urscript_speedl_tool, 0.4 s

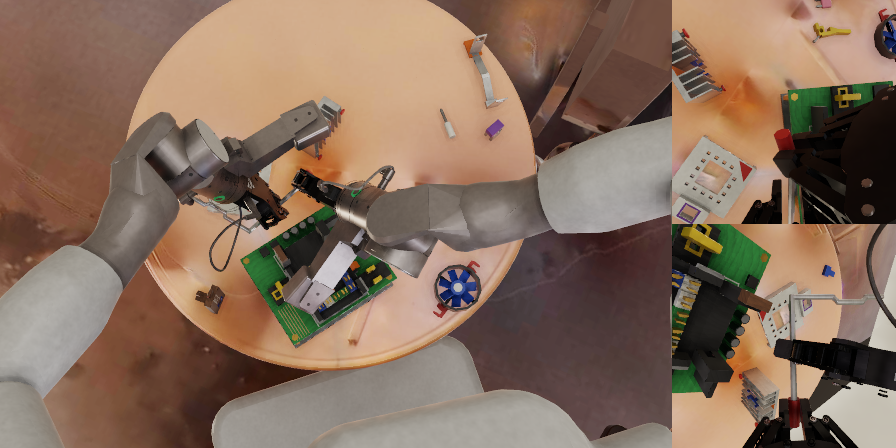R -43 1137 324, -46 77 44, -72 -62 33, 10. L -82 1172 300, 36 93 1, 48 -17 -86, 16. Camera 1304, 0 97 23, 100 0 0

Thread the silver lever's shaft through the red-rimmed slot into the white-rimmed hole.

speedl(in_tool([0.000, 0.000, 0.000, 0.00, 0.00, 0.00]), a=5) # right
rq_move(255) # right
speedl(in_tool([0.000, 0.001, 0.001, 0.00, 0.00, 0.00]), a=5) # left
rq_move(255) # left
